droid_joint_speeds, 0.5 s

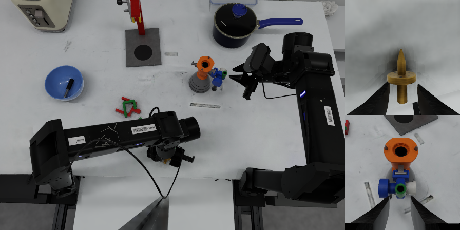R joints -6 82 77 -62 -41 -61, 327 -227 157, 34 63 -70, 89 -46 1, 26. L joints -69 109 80 -67 12 -50, 76 -19 24, -25 1 -97, -33 -94 7, 30. Camera -10 -33 769, 31 -1 -95, 1 -100 1

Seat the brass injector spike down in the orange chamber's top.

[0.00, 0.00, 0.00, 0.00, 0.00, 0.00, 0.71, 0.00, 0.00, 0.00, 0.00, 0.00, 0.00, 1.00]
